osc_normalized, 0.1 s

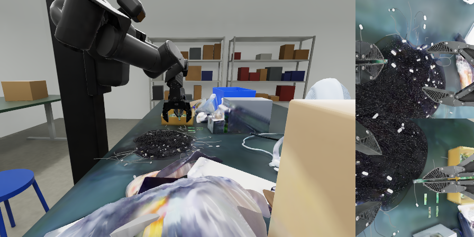R 313 -118 109, -1 58 -82, 100 2 1, 85. L 310 -2 114, 8 -59 -80, -99 -14 0, 8. Camera 352 -943 323, -5 97 -24, 100 5 0

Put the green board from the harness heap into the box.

[-0.012, -0.086, -0.005, -0.004, -0.002, -0.086, -1.00, 0.001, 0.058, 0.001, -0.020, 0.001, -0.001, 0.95]
